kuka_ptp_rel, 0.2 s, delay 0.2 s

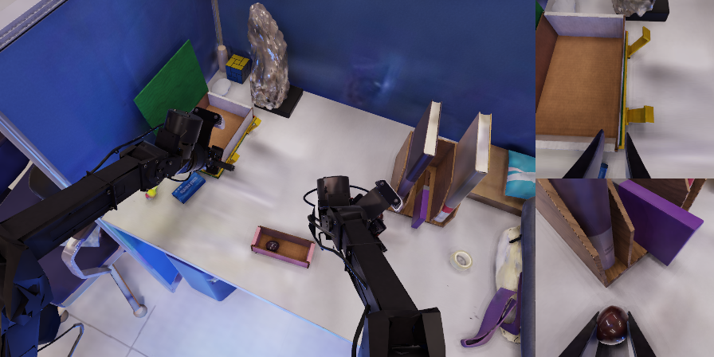R joints 18 140 108 -31 48 57, 554 -240 13, 51 -59 -62, -75 -66 1, 25. L joints -12 128 107 -23 -5 -2, 586 163 88, 68 -12 -72, -17 -99 0, 21. Camera 166 -77 747, 50 13 -86, 24 -97 0

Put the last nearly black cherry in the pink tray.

R: PTP_REL {A1 0.44, A2 -1.24, A3 -0.12, A4 -1.65, A5 0.20, A6 0.59}
R: GRIP(22.1)
L: GRIP(22.3)
